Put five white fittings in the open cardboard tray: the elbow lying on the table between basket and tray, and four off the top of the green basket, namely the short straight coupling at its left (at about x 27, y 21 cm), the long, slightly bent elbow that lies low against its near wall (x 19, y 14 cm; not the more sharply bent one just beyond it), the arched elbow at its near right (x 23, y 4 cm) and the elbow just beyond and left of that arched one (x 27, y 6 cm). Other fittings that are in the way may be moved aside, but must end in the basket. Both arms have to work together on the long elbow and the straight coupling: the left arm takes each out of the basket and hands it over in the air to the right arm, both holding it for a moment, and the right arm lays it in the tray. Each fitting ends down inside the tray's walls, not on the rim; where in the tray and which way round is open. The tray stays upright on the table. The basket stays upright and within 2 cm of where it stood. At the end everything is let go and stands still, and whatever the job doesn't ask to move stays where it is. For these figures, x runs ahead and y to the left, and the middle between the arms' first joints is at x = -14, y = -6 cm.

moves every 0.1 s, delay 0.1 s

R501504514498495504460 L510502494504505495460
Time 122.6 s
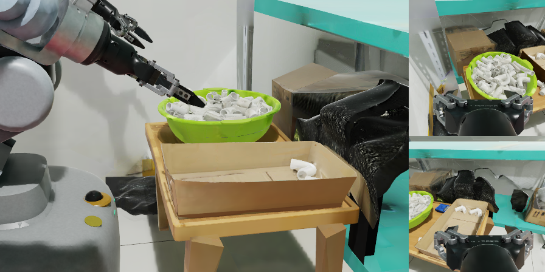C520 R496557455574554540546503411104e351522433 L462563611579561492491498400104e324522574

R501508527497490508460 L520505488508510489460
R503506535497487508460e532497450 L524509486509512488460e500497516
R502507534497486507460e539478430 L524511486510511488460e501498521
R501509534497486507466 L523513486511511489463
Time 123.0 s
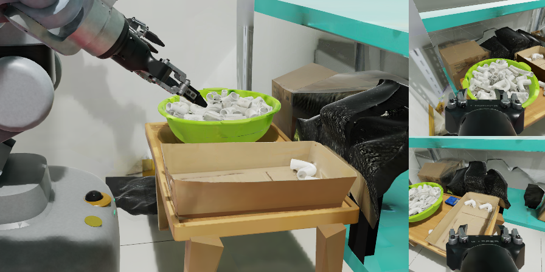C520 R497559465563562547557505418057e361520419 L470564607586550488479513403057e324523577

R498513532496486508479 L524514485511510490475
R498512531496485508492e567458436 L528512487513510490489
R498512530497485507500e570464452 L529512486514509491500e516514519
R500511529497485505500 L531513487515509493500e519515520
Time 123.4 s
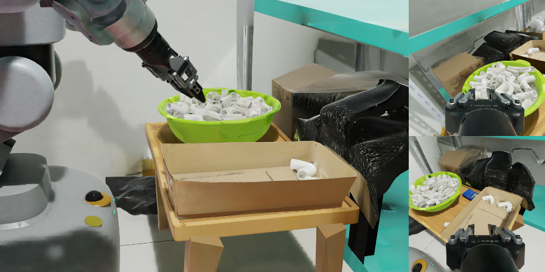C520 R497563479545570555572508431031e384506391 L480569602590540484469535412027e328526583

R501510529497485504500 L532513486515509494500
R502505517498491502500e546478485 L522507492509505496500
R502505515499492501500e547469486 L522507491509504499500
R499508521498488502500 L528510490514506500500
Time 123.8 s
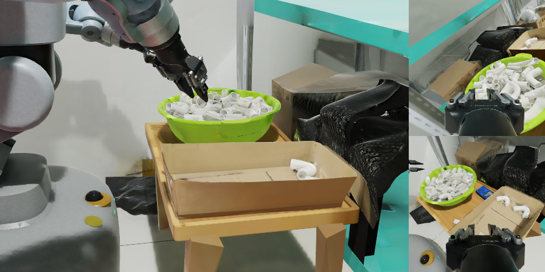C520 R497566489532573560582510444031e407497383 L491573597591537482463552423027e336532589

R501507516498490501500 L525505490510505499500
R503504517498490500500 L525506491510505502500
R501506522497488500500e532515508 L529509490514506506500
R503502518499492499500e526507505 L525501491510505503500
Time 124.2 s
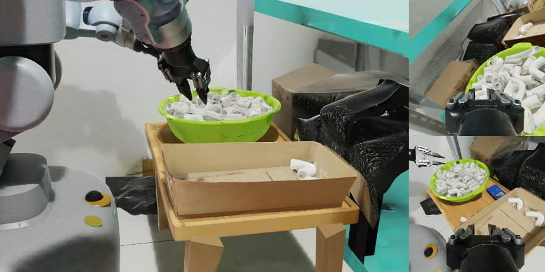C520 R496569497521576562590510457031e422494382 L500578594588543482456563436027e344537595

R503503518498491498500 L523500490508506505500
R501506522497487497500 L525506491511507511500
R502505528497486496500e535514513 L530499491512508512500
R502505525496486496500e540502512 L527497491511509513500
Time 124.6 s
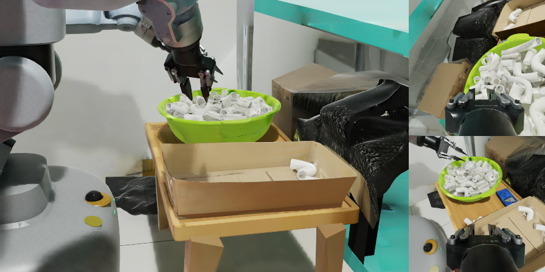C520 R496571505513577562596506472031e432501386 L510580591580557482443565450027e359541606

R502505523495486495500 L523498493510509514500
R502505524495486494500 L521497495509509514500
R500506523495486494500 L517497496507510515500
R500506522494487494500 L516496499507510515500
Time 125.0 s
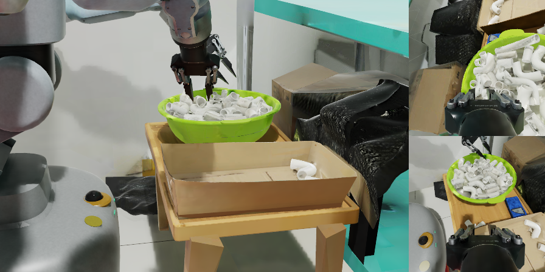C520 R496573515507581558600497492031e448501391 L517581587563575480424555467027e383541618

R501506521494487494500e542486518 L514496502507510514500
R501505521493487493500 L511497501507510514500
R501506521493487493500 L507498503507511515500
R500506521493487493500 L506497504506512515500
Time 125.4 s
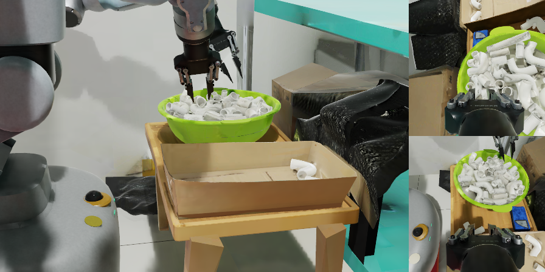C520 R496576523505585552599488511031e464496399 L520580586541589480409539484027e405535626

R501507521493487494500 L504498505505512514500e546469516
R501508521493487494500 L501499505505512514500e542459522
R502508521494487495500 L496501513507512514500
R501509522494486496500 L494501512507513514500
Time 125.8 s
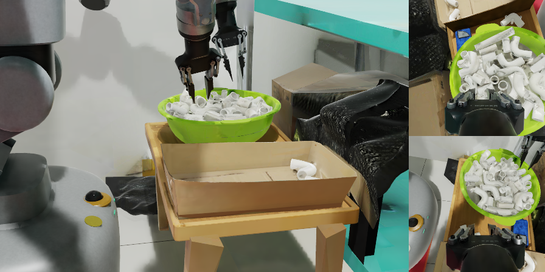C520 R496579532503589545593482530031e479491411 L519580587518596481402519503027e423523632

R502509524494486496500 L490502515508513513500e533444519
R502509524494486496500 L489502518508514512500
R502509524495485498500 L485504522509514511500
R502510524496485499500 L482505522509514511500e522456505
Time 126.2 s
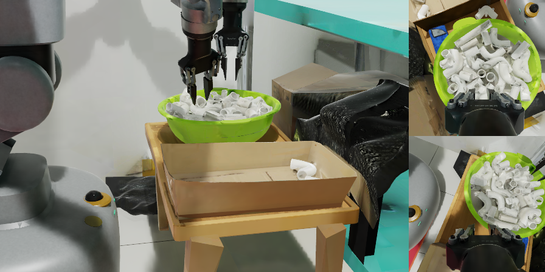C520 R495582542499593538584481551031e489488426 L514581591497599488403500524027e435504637

R504510523498486499500e517489536 L477506522509515510500e516460504
R503509520499488500500e514490531 L479505524509513507500
R504507513498492500500 L483504516506509505500
R504505509499494500500 L486504512505507504500e503484502
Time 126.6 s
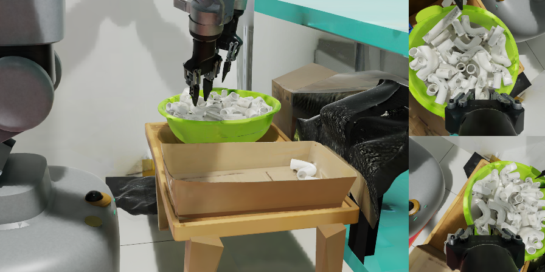C520 R495586551492593535573482566031e495485439 L506584599483599501410484541027e441491639

R502504508500494500500 L488503510504506503500e503483502
R502504506500495500500 L489503510504505502500
R501503506500496500500 L491502508503504501500
R501502504 L492502506502503501500
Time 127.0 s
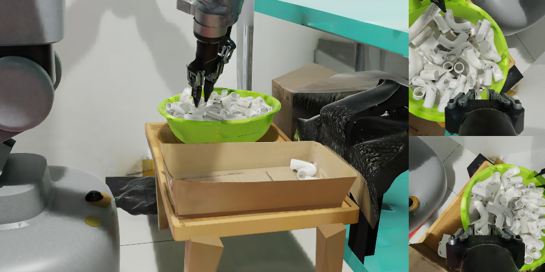C520 R495587554489593534567482572031e497485444 L501586603480598508414478547027e442486639

R501502504500498500500 L494501505502503501500e504481501
R500502503500497501500 L495501505502503501500e507477500
R500502503 L497499506503503500500
R501502503499498500500 L496500504
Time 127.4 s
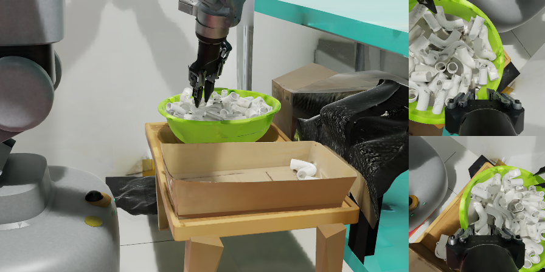C520 R496588556487593534565482574031e497485446 L498586605479597511416476549027e443481640

R499502503 L495501503501502501500
R500501502 L497501504e507481497
L499500502e507482497
L502497504
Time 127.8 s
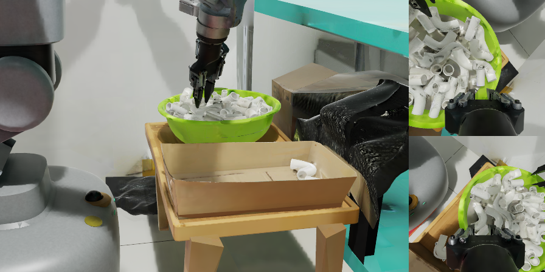C520 R496588557487593533564483575031e498485448 L496587605478597512417475551027e444478640

L501499502
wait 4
R499508507501496500500 L498509502500497500500
R499515513501493500500 L496518504500493500500
R498519511500496501500 L493524505500495500500
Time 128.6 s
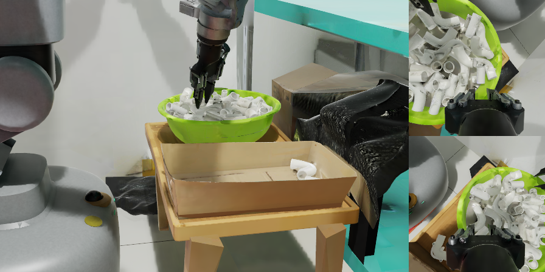C520 R495590559486593533561482577031e498486449 L497588606478597512416475549027e445477639

R499516506 L492522503e505499497
R499513503 L493518503e507495495
R498510503 L496513503
R498509503 L498510502
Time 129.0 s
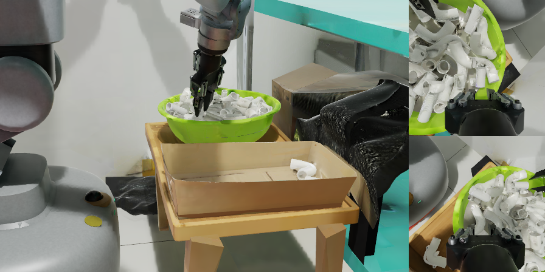C520 R495596561484593532559483579031e498489454 L495597608478597512415475546027e445477638

R498506502 L498509500
R498506502e498509500 L496507498
R499506502e497510500 L496504496e506494496
R497506502 L496504495e507492495
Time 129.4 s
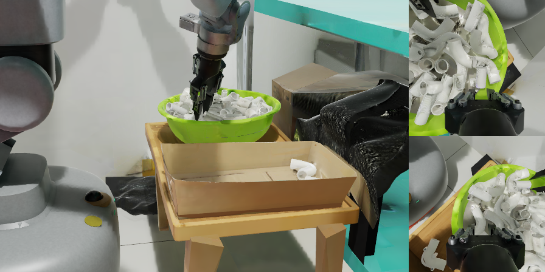C520 R495598562484593532559483579031e498491455 L494599608478597511415475546027e446478638

R498505503 L497502496
R499505503 L497502496
R499505502 L497502496
R499503501 L498501497
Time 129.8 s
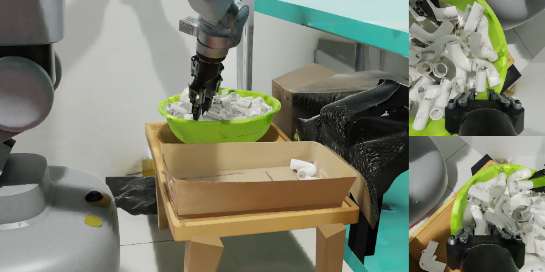C520 R494600563484593532559483579031e497493456 L493600607478597512415475546027e447476637

L498501497e503497497
L499501498e503498497
hold
hold
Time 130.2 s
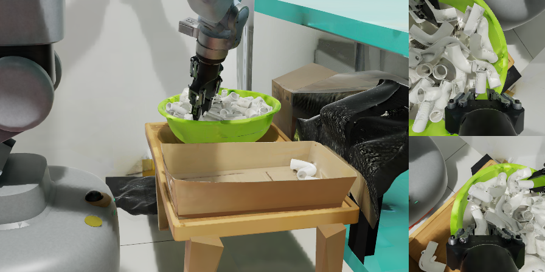C520 R494601563484593532559483579031e497494456 L493600606478597511415475546027e448475637

hold
hold
R500500500500500500476 L499501500500500501481
R500500500500500500476 L499500500500500501481
R500500500500500500484 L500500500500500500487
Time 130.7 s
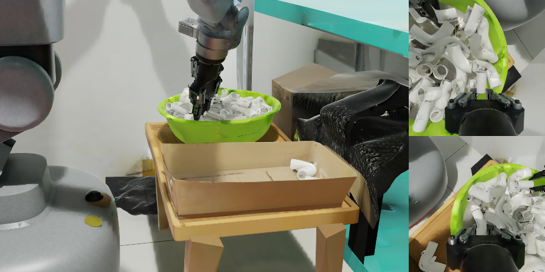C520 R494601563484593532559483579022e497494456 L493600606478597512415475546020e448475637

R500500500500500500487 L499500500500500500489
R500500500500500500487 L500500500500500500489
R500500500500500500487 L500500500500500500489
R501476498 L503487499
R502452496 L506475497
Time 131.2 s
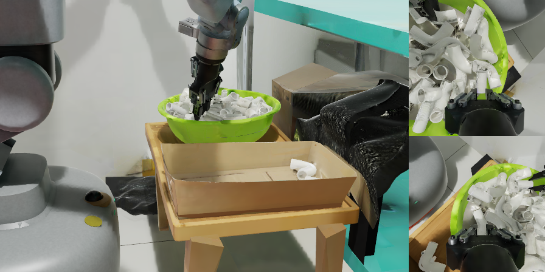C520 R493600563484593532559483579020e497493455 L492600606477597512415474546019e448475637

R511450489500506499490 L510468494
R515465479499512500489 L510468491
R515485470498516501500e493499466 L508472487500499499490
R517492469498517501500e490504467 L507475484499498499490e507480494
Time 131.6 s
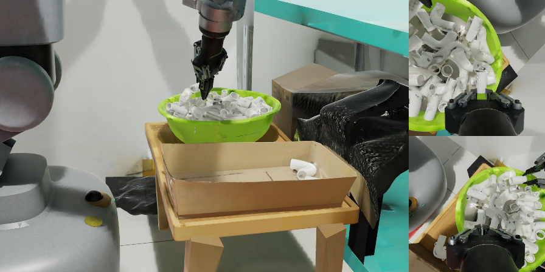C520 R498584557488594533568484571004e497486447 L495589604477597512415474546019e448470637

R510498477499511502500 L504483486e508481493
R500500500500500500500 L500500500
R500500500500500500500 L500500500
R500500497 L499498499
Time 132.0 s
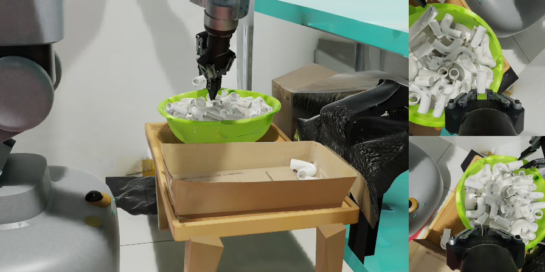C520 R501583551490594533576486564004e495487440 L496584600478597510414475545019e449465635

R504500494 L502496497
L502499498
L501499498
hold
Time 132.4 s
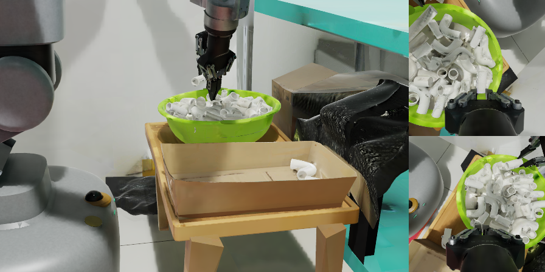C520 R502583550491594532577486563004e495487439 L496584600478597510414475545019e450465635

hold
hold
R494505509501504499526
R488509518501508499526
R480512524502508499519
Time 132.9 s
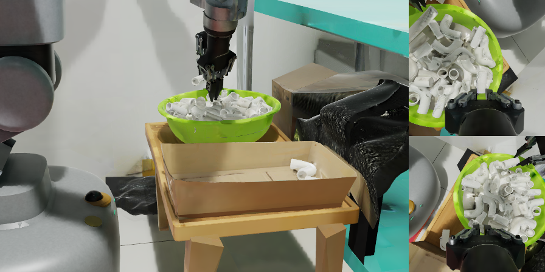C520 R502585552494594533580485559017e495489440 L496583600478597510414475545019e450465635

R482511525502507499505
R487507515501504500500
R493509509
R499513507e503499509
